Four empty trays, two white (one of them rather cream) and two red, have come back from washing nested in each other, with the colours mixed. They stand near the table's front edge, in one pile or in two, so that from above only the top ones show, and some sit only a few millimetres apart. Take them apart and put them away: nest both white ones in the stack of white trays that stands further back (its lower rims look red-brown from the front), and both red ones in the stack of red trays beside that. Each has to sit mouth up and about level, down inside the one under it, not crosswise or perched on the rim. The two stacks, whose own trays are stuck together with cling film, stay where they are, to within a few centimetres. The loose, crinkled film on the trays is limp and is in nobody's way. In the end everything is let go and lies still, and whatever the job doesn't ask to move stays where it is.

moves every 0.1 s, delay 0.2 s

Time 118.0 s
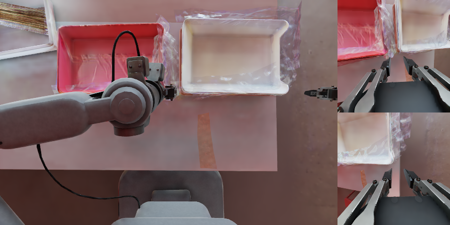C588 R617688267475596514597526499035e619543202 L501680273525595518597475496035e396597238

hold
hold
hold
hold
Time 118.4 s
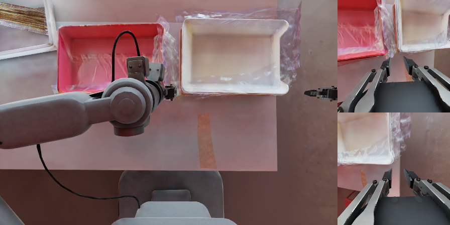C588 R617688267475596514597526499035e619543202 L501680273525595518597475496035e396597238

done
